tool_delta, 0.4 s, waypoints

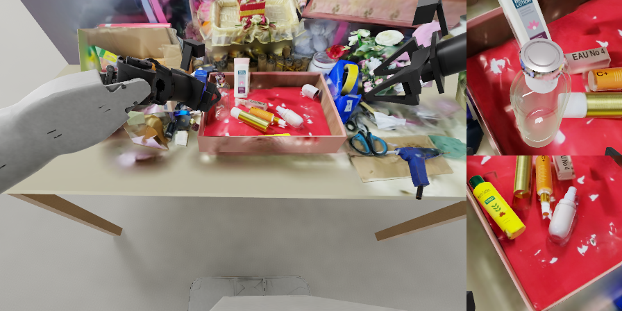R 297 235 345, -58 72 38, 54 -1 84, 89. L -75 321 432, 48 59 65, 80 -1 -59, 75. Base. Head 0 55. Camera 459, -1 82 57, 100 1 0

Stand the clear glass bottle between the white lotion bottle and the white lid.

R501500500500499500500 L490501514499499501501 B500500500
